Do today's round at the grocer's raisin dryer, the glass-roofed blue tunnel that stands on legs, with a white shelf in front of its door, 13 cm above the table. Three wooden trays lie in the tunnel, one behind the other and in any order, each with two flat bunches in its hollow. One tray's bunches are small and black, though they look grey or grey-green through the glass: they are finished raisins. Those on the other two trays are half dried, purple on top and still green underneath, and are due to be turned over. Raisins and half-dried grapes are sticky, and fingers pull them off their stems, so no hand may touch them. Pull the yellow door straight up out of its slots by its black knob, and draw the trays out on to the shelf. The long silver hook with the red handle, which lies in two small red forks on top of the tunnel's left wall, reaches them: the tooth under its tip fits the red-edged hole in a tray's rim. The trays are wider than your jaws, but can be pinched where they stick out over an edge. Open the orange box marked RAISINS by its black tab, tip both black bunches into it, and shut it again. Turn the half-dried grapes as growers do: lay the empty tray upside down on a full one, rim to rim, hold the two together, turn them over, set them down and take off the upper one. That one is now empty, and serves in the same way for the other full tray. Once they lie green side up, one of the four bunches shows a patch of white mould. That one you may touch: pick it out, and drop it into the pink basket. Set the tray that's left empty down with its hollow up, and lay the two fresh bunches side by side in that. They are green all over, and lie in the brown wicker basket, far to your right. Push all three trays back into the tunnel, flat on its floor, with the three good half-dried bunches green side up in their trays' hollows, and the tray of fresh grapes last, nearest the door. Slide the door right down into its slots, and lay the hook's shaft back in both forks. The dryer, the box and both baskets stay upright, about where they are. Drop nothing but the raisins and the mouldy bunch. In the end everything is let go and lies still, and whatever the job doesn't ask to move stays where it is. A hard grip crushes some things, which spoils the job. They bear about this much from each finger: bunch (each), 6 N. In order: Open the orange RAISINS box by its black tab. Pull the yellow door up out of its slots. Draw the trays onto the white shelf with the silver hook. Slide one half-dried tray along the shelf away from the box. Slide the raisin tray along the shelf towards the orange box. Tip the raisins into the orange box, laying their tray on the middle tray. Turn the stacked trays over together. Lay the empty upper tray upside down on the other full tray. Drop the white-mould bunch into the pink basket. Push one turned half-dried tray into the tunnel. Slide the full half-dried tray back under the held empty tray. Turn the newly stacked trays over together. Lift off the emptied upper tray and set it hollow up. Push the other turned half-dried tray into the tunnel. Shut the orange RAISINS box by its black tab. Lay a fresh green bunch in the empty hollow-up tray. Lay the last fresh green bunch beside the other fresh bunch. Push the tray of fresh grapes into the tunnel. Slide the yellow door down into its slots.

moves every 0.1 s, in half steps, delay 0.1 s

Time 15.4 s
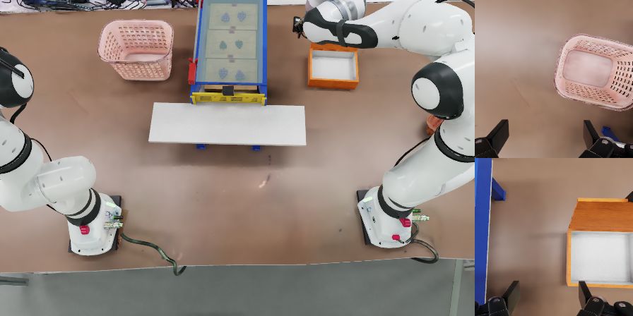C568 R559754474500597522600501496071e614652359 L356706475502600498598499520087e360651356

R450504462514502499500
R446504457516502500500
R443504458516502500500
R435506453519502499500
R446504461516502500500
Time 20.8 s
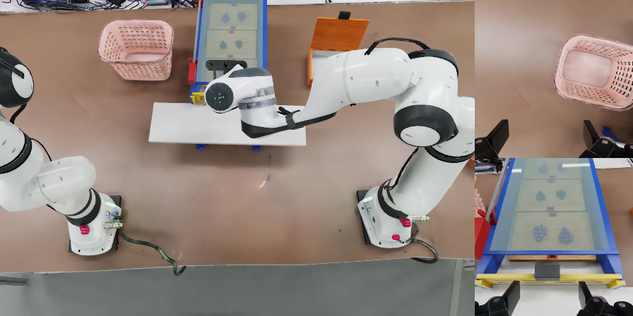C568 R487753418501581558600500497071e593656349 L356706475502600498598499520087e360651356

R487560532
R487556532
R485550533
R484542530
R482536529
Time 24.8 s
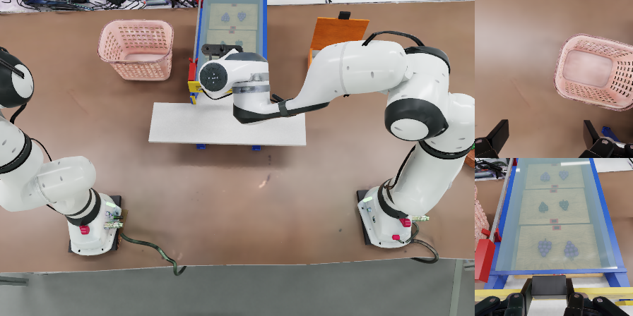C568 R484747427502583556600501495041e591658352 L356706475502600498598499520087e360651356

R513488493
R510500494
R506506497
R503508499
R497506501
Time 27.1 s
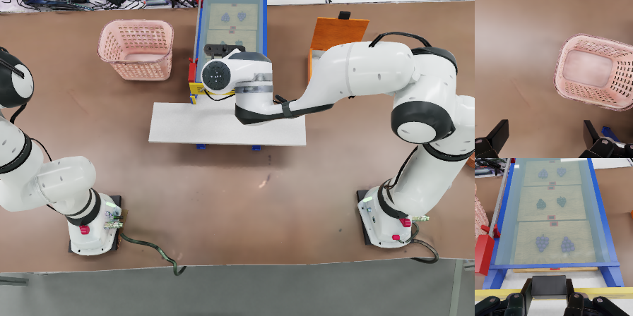C568 R485746422501585553600502495041e593656350 L356706475502600498598499520087e360651356

R508494422477496496490
R516494416475496496490
R521498402469496494490
R524498393467496493490
R528498390467496493490
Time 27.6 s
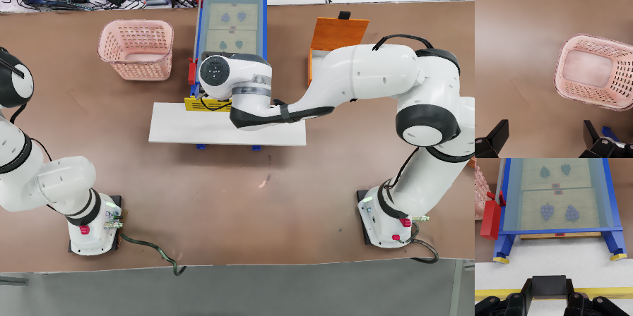C568 R483747408498592538600504495041e594655348 L356706475502600498598499520087e360651356

R531500389467496493490
R531500419476496494490
R532500420476496494490
R533502415473496495490
R533502402469496494490
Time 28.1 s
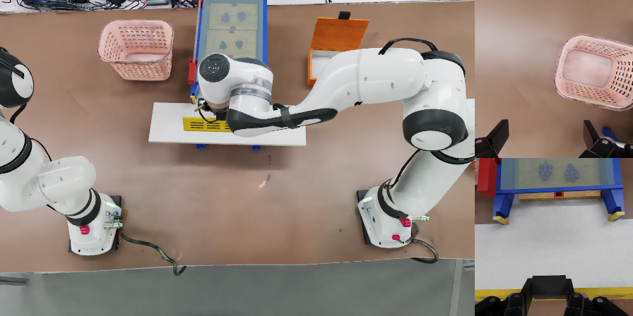C568 R482747391498598521600504495041e596654345 L356706475502600498598499520087e360651356

R532500424476496494490
R531504421476496494490
R533508415473496495490
R533512402466496495490
R532508424475496496490
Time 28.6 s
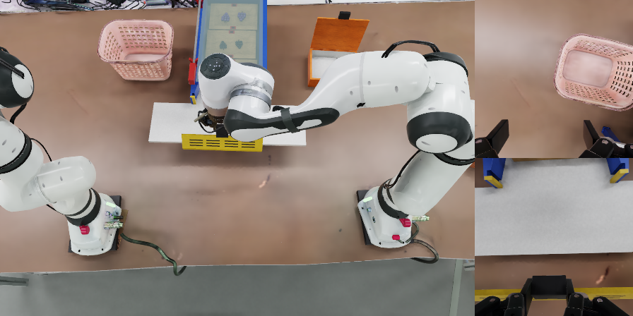C568 R482748376497600504600503495041e597653344 L356706475502600498598499520087e360651356

R532512424475496496490
R532518420473496495490
R531524405468496496490
R531520426475496496490
R529526427474494497490
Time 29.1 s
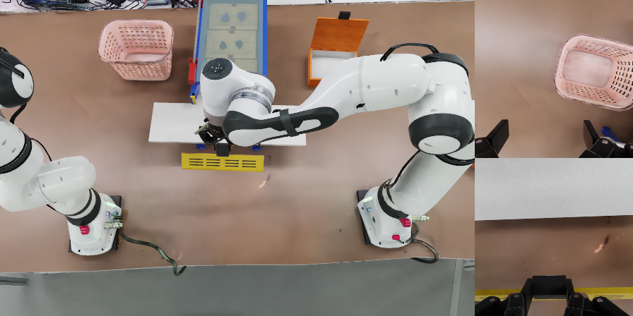C568 R483752361497599487600502494041e597653343 L356706475502600498598499520087e360651356

R526532423471496498490
R523540412467496498490
R520532434476496498490
R514538432475496500490
R510542428472496501490
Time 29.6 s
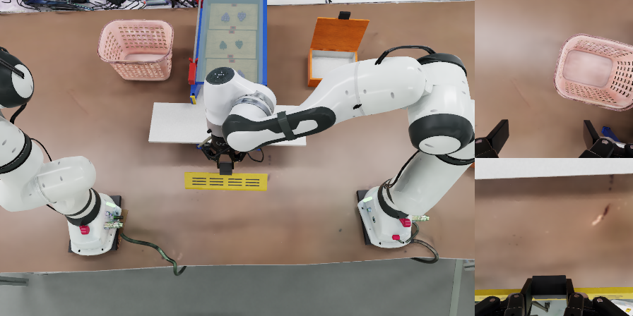C568 R485757348498596471600500495041e597653343 L356706475502600498598499520087e360651356

R509548416467498502490
R509540434474498502490
R510542432474498502490
R508542427471498503490
R508546415467498502490
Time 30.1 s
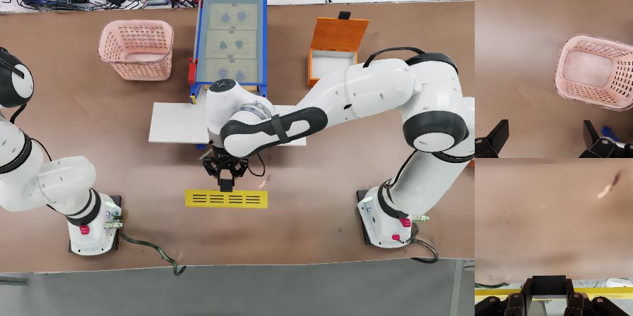C568 R485764336498590457600500495041e594654345 L356706475502600498598499520087e360651356

R509538434474498502490
R508546439474498502490
R508554439473498504490
R508564431469498503490
R507550445476498503490
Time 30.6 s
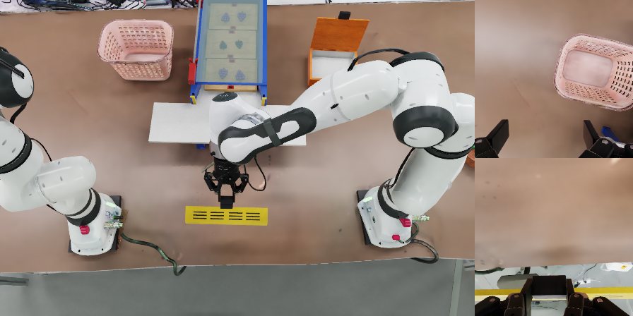C568 R485773324497582443600500495041e590657349 L356706475502600498598499520087e360651356

R507560454478498502490
R505566462478498502490
R506578460477498501490
R505560466481498501490
R504566472483498502490
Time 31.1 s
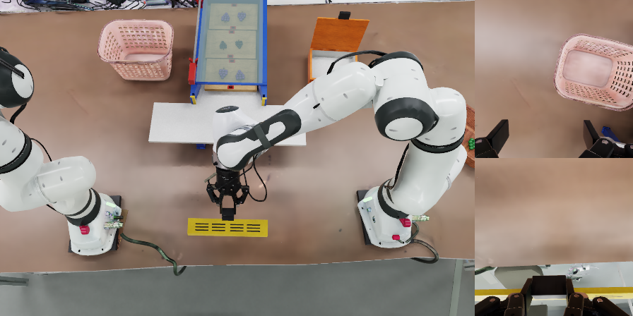C568 R486786318497575434600500495041e583663355 L356706475502600498598499520087e360651356

R500570479485498503490
R498574483485498503490
R496580486483500502490
R495584488483500502490
R492572489485500503490
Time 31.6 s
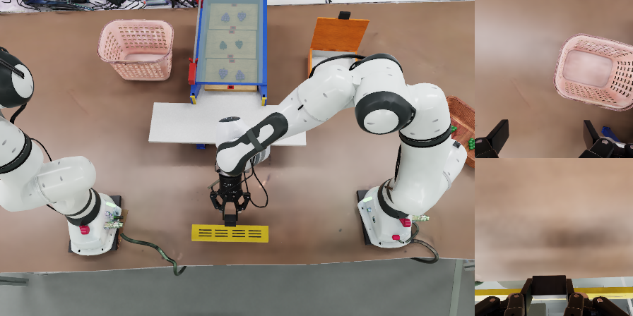C568 R487801316497571430600500496041e577672362 L356706475502600498598499520087e360651356

R491558488487500502490
R491542488489498503490
R491532488492498502490
R492524489495498502490
R494522490
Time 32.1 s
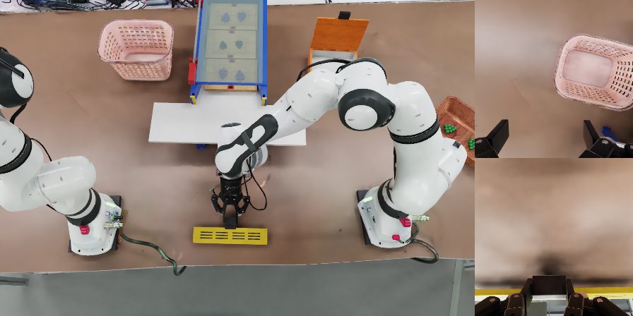C568 R487812316496567426600500495041e572680367 L356706475502600498598499520087e360651356

R497514489
R497506489
R500504488
R500504488
R501504489497496501525
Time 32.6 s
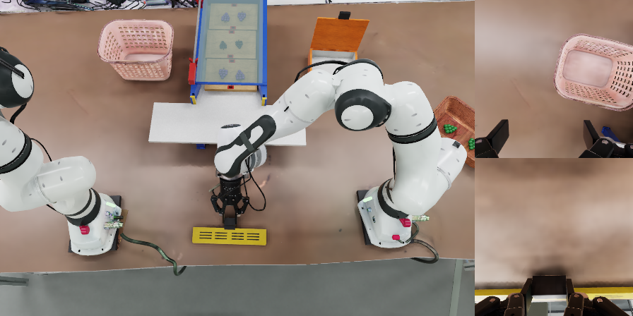C568 R486814316496567426600500495041e570682368 L356706475502600498598499520087e360651356

R501504489497496501525
R501504489497498501525
R502502492497498501518
R502500496498500499509
hold
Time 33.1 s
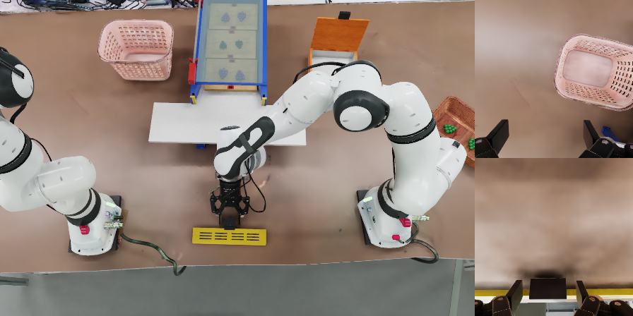C568 R486815314497567425600500496066e570683368 L356706475502600498598499520087e360651356

R499494502
R500494500
R502494501
R504496500
R504496500
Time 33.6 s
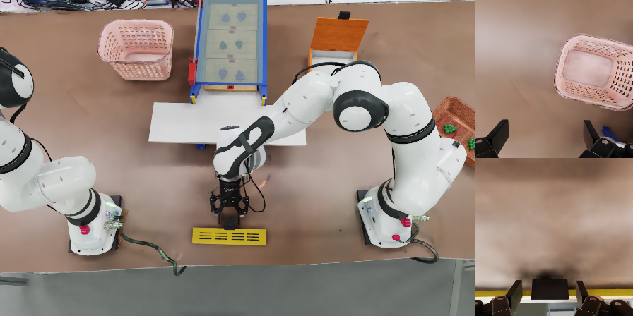C568 R486815315496566425600500495066e570683368 L356706475502600498598499520087e360651356

R504496500
R504488502
R503480504
R502464508
R504452514
R505430516
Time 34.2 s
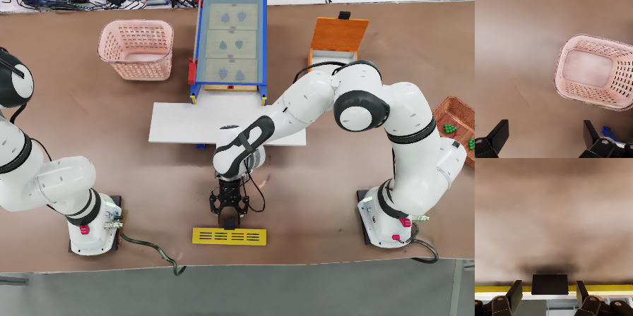C568 R486813314497566425600500496066e570682367 L356706475502600498598499520087e360651356

R507416520
R511392517
R513374514
R518360510
R521354507
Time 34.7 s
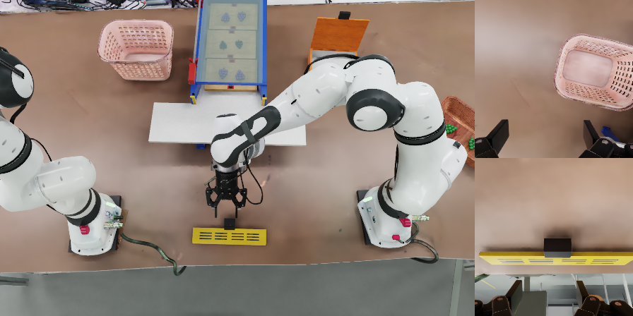C568 R484797317497565424600502497066e576674364 L356706475502600498598499520087e360651356

R526370507505502496500
R527386508505504496500
R528418506505504496500
R527444505505504496500
R523472504503504495500
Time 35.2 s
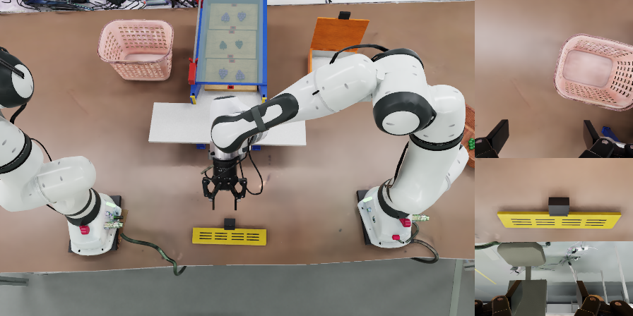C568 R484773318497565424600503498066e585663357 L356706475502600498598499520087e360651356

R521492503503504495500
R517502502503504495500
R517506502501506494500
R514504503503506495500
R514504503503506495500
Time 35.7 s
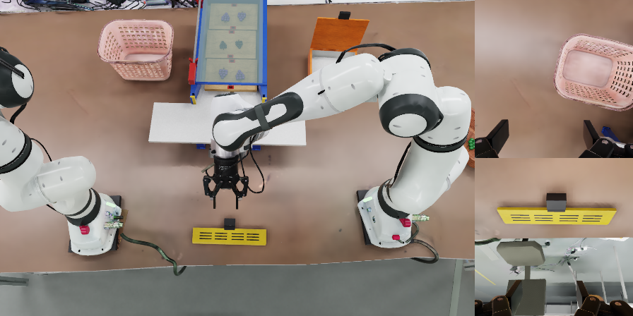C568 R485770318497565424600502498066e587661356 L356706475502600498598499520087e360651356

R511504504
R507502504
R503502504
R498504504
R496504503
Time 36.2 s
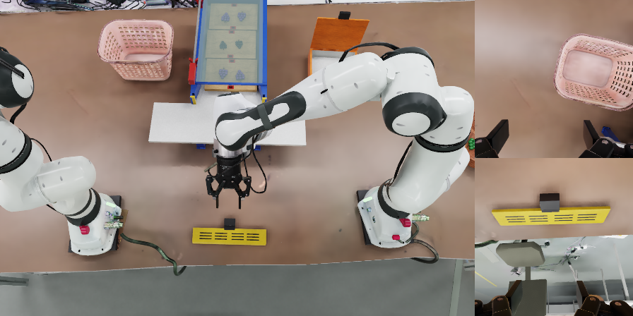C568 R487770318497566425600500496066e588660356 L356706475502600498598499520087e360651356

R497504501
R497504501
hold
hold
hold
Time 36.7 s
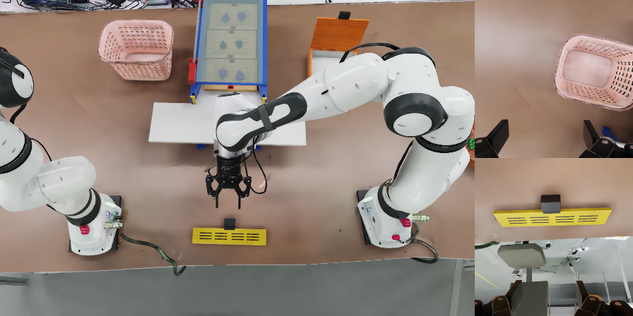C568 R487771318496566425600500495066e589660355 L356706475502600498598499520087e360651356

L500502500e500500500
L504506500500498504500e504500497
L506514501500494512500e508498498
L512526502501490519500e513498493
L519536503504486527500e519496490
L525544504508484532500e524494486
L529548505512482536500e527492480
L533548502516482541500e529490472
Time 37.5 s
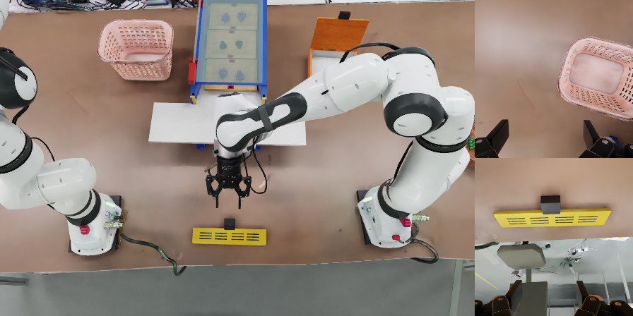C568 R487771318496567426600500495066e589660355 L360711477490599499596510525087e362650356

L538544498522484544500e531488464
L548540496528486545500e530486457
L557536495535488544500e530484450
L570534493541494541500e527484446
L583532490546500537500e523484442
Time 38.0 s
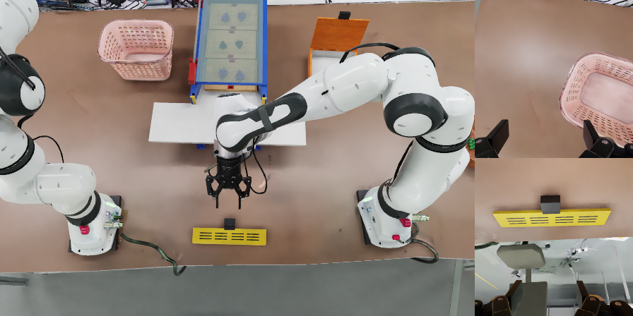C568 R487771318496567426600500495066e589660355 L370720479463592510588531536087e368650354

L597532485552506530500e519484440
L610532478554512523500e514484437
L624534470555518516500e509484437
L637536458554524509500e505484437
L649540444552530501500e500486438
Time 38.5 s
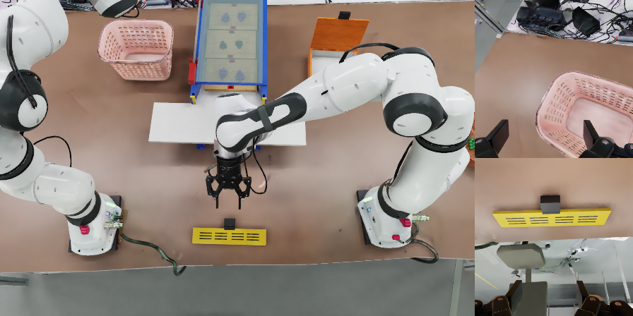C568 R487771318496567425600500495066e588660355 L392726479449577539584534542087e372648348

L655544429549534495500e494486440
L654550413542538489500e488488443
L648554401536540483500e483488447
L640558390529540480500e479490450
L629558381522540476500e475490454
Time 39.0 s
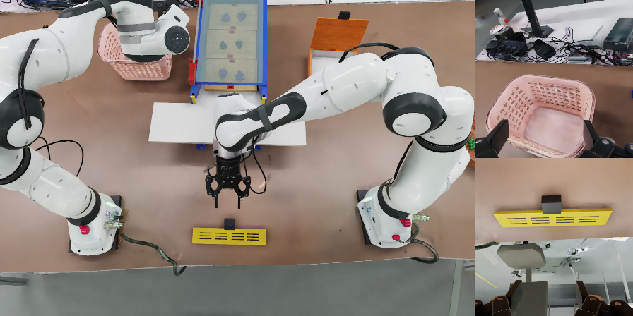C568 R486771318496567425600500495066e588660355 L424736468464563569593522529087e374647341

L615558376516540475500e473490458
L598556374509538475500e471492461
L580552378504534475500e469492465
L563544389503530479500e469494469
L546536402501524482500e470494475
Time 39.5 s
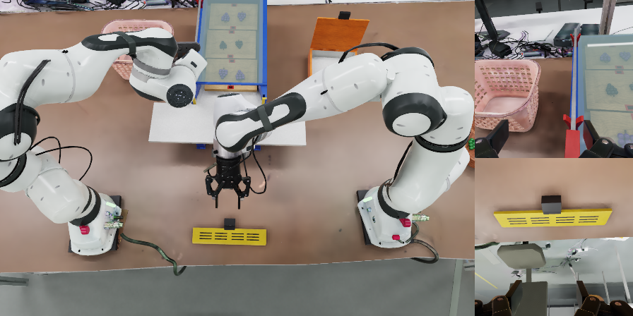C568 R486771318496567425600500495066e588660355 L448749447490559580599508507087e373646337

L531526421499520486500e473496478
L517514443498514487500e476496482
L505502466499508490500e476496485
L497496480499504493500
L495492488499502493500
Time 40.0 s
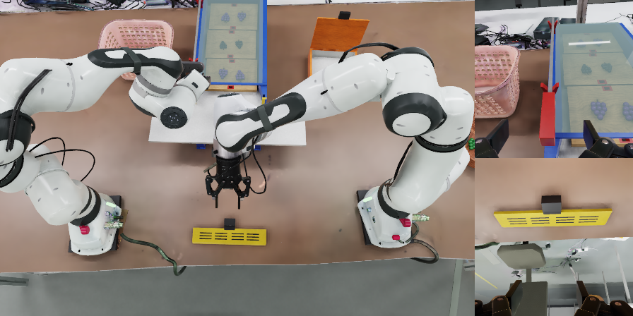C568 R486771318496567425600500495066e588660355 L454754436501560580600503497087e372646335

L497492489501502494500
L497492489
L497494489
L497494489
L495494493
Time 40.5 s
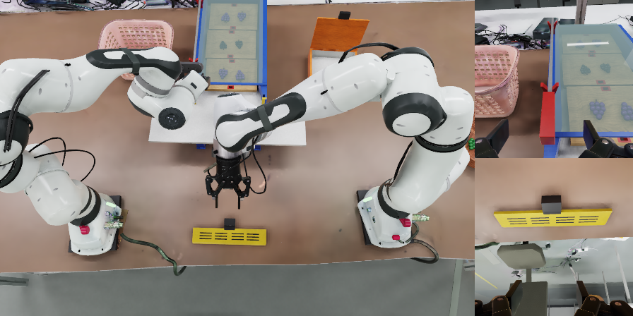C568 R486771318496567425600500495066e588660355 L454754435502560580600501496087e371646334

L497496496
hold
hold
hold
hold
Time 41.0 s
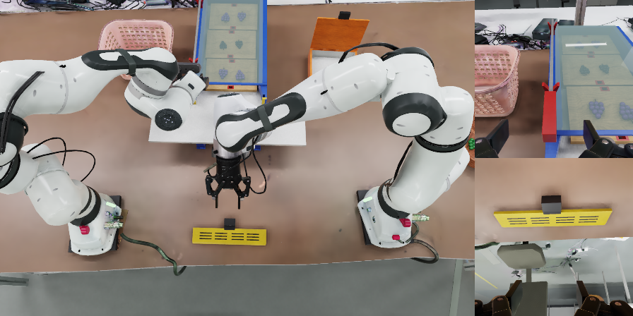C568 R486771318496567425600500495066e588660355 L453753434503560580600500496087e369645333

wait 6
R509498509503494504500 L503508511499500502467
R515496519505490507500 L504514518499500502467
R529490539515482515500 L506526535499500502469
R543484555520476522500 L509536550498500499479
R557478567527470526500 L510542560498500499488
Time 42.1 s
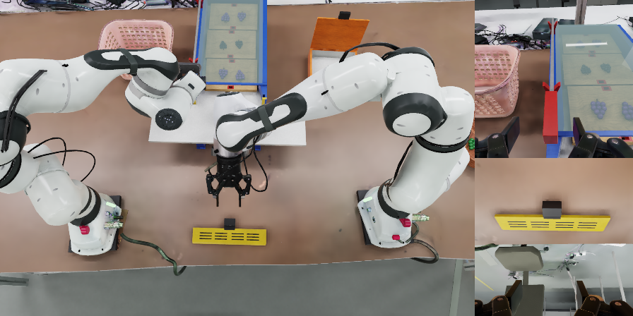C568 R487772321497569428600504500066e589660355 L453755436503560580600501496062e371646335

R571476575530466528500 L512546566
R579476577532466529500 L511544563
R584478576534464530500 L512538557
R586480576534464530500 L513532548
R587484575536464531500 L512526541
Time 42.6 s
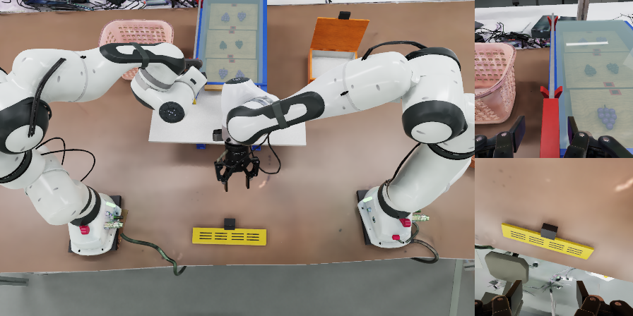C568 R495768334497580440596519521066e597654348 L453762445503560580600501496054e378648342

R586486576536464531500 L511516531
R582488579537464532500 L509510521
R579490580537466532500 L508504515
R579492582539466533500 L508500511
R579492582540466531500 L506500510499500497460
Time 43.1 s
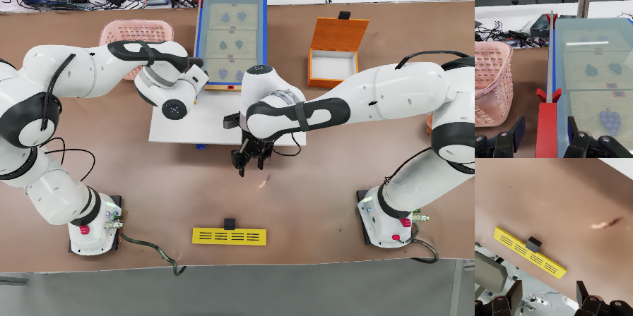C568 R506764348493589455584530546066e608648336 L453764448503560580600501496054e381649345

R576492582539466533500 L504500509499500497460
R577490581539466533500 L502500508500498500460
R575490580537466532500 L502502505500498500460
R573490579536466534500 L504496497500500500467
R571490575536466534500 L503488490500500500476
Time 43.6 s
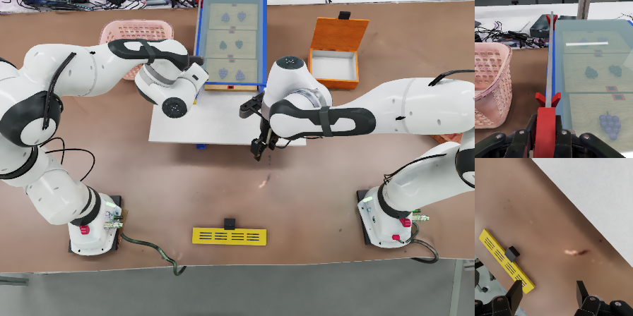C568 R517761362485595472566531569066e619647323 L454764450503560580600500496023e382649345

R569490574535466535500 L499474481500500500479
R568488571535466535500 L499460472500500500479
R567488569535466535500 L499434468499500502479
R566488568536466534500 L499410465
R566488568536466534500 L497396464
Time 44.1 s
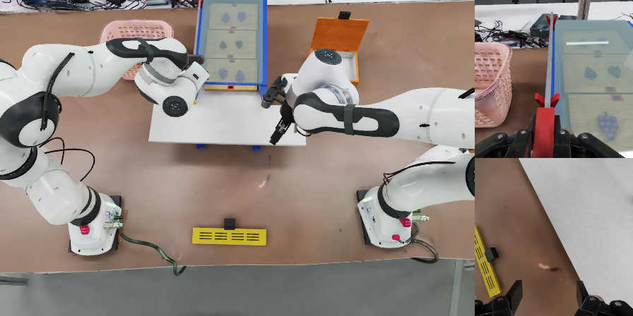C568 R527758377471595485544527586066e628648313 L454762449503561579600500497021e380649344

R566488568536466534500 L495390463
R564488567535466533500 L487408466
R558490561534468530500 L483432468
R546492545528476524500 L480456471
R539494537525480521500 L478474474502498505490
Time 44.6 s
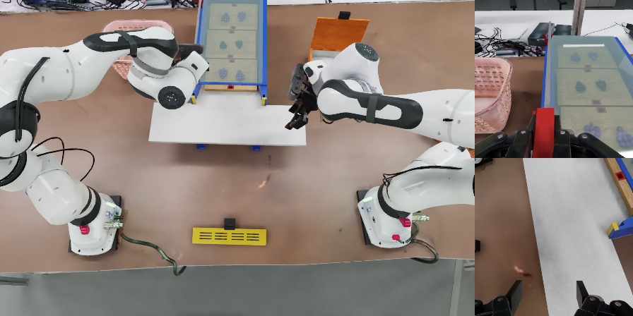C568 R538755390456590495521516596066e637649309 L457747447505560580600498495021e373646338

R531496531522482519500 L478486477501498507490
R528496529520484518500 L479488480501498507490
R525498525517486514500 L481488481501498507490
R523500521516490513500 L481486481502498505490
R516500516513492509500 L484486484
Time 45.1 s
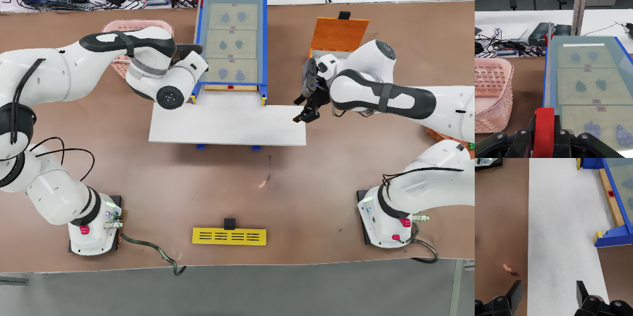C568 R542754396448586498510508599066e641650309 L456747446505561579600499495021e372646337

R516500513513494509500 L486488488
R516500516513494509500 L490492492
R518500517513494509500e505504487 L495496497
R518500517513494509500e505504487
R516502513511496508500 L503502504
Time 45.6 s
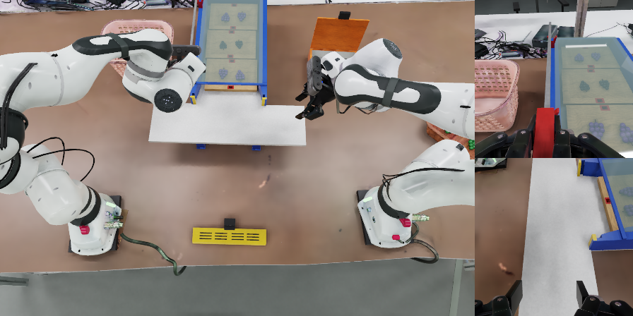C568 R544753399445583499505505600066e642650310 L453744443503560580600500496021e369645334

R515504510509498505500 L504504505
R516504509507500504500 L504504505
R514504508508502502500 L504504505
R514504508508502502500 L504504505
R513504505506502501500 L504504505
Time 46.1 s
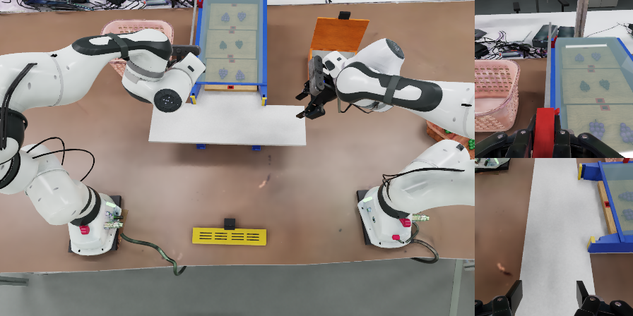C568 R544753399443582500503503600066e643650310 L453744443503560580600500496021e369645334

R510504503 L504504505
R504502500 L504504505
L504502505
L504500505
L504500505
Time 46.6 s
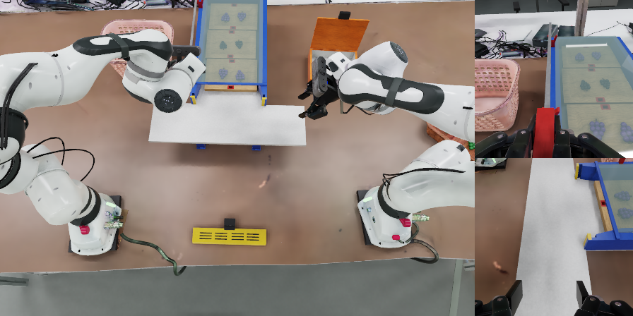C568 R546754400443582502504500600066e643651308 L453745443503560580600501496021e369645334

L504498505
hold
hold
hold
hold
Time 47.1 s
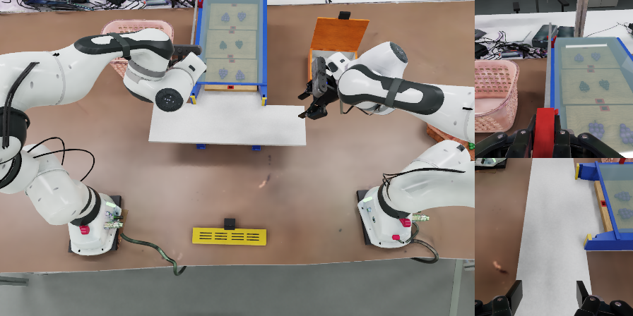C568 R546754400443582502504500600066e643651308 L454745444503560580600500496021e370645335

hold
L496508498504500500490
L495514497512500500490
L490520497516502500490
L488526493521502500490
L489520492516502500490
L493512492510500499490
L495502493505500498490
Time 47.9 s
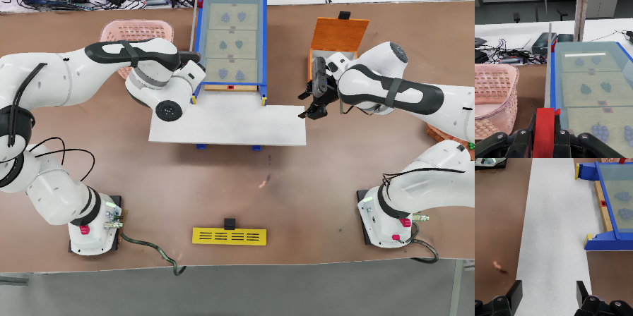C568 R546754400443582502504500600066e643651308 L453748444504554584600501495021e372646336

L496496495
L508492493
L522488489
L548484478
R497498501 L573482471
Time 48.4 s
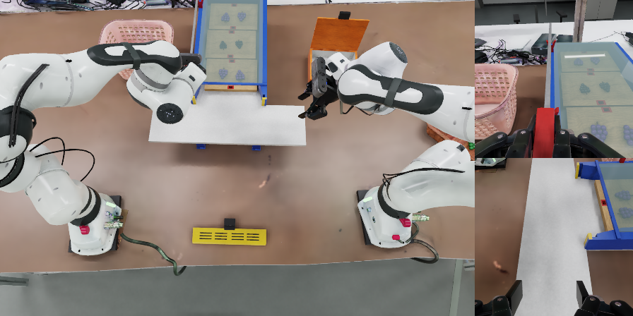C568 R546754400443582502504500600066e643651308 L454748444504553585600501495021e372646336

R497498501 L579486452
L576492436
L552500446
L532502438
L518504430
